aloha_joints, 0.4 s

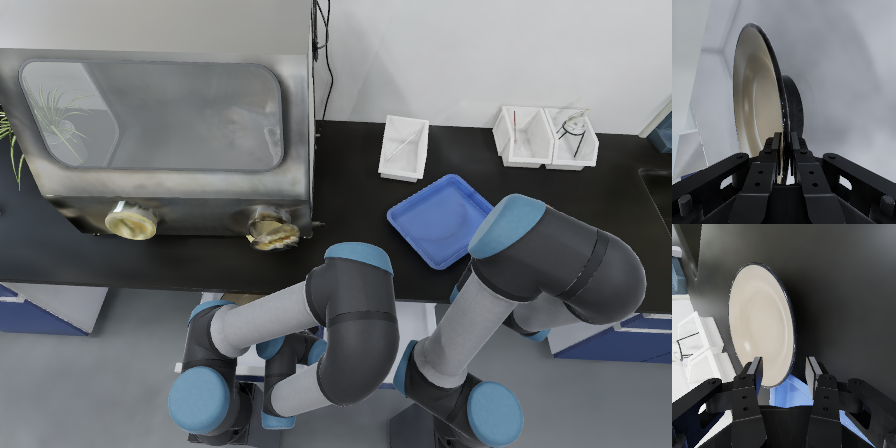R joints -210 -70 146 -215 -103 101, 463 -476 116, 52 -56 -64, -44 47 -77, 40. L joints -266 -41 157 -163 -60 -62, 261 239 -116, 45 62 -64, -37 -52 -77, 7. Camera -98 38 1069, 53 0 -85, 4 -100 2
[-4.640, -0.724, 2.738, -2.845, -1.054, -1.078, 0.09, -3.666, -1.215, 2.544, -3.752, -1.795, 1.767, 0.47]

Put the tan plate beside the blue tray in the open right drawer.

[-4.637, -0.718, 2.737, -2.843, -1.050, -1.074, 0.05, -3.668, -1.214, 2.543, -3.752, -1.794, 1.767, 0.47]
